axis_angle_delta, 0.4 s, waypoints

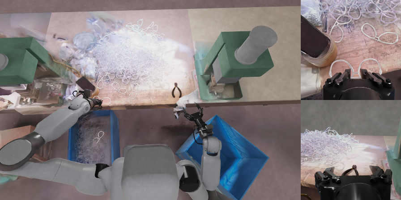R 415 -310 144, 92 29 -25, 29 -96 -2, 88. L 494 313 74, 45 -10 -89, -22 -98 -1, 23. Camera 79 -38 1154, 35 -1 -94, -3 -100 0

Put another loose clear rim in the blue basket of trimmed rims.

left position: 0.0 0.6 0.4; rotation: -0.04 -0.28 0.96 0.8; gripper: 0.0
